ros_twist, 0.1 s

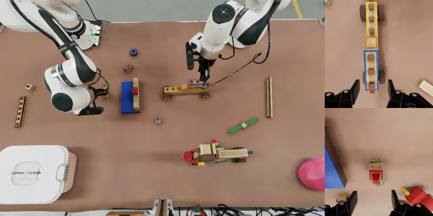R 420 -335 109, -54 -3 -84, 7 -100 -1, 63. L 378 207 196, 1 -1 -100, -100 -1 -1, 52. Camera 830 28 933, -35 -2 -94, 0 100 -2

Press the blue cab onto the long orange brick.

right_twist: {linear: {x: 0.000, y: 0.000, z: 0.000}, angular: {x: 0.00, y: 0.00, z: 0.00}}
right_gripper: {position: 0.064}
left_twist: {linear: {x: 0.008, y: 0.006, z: 0.000}, angular: {x: 0.00, y: 0.00, z: 0.00}}
left_gripper: {position: 0.052}
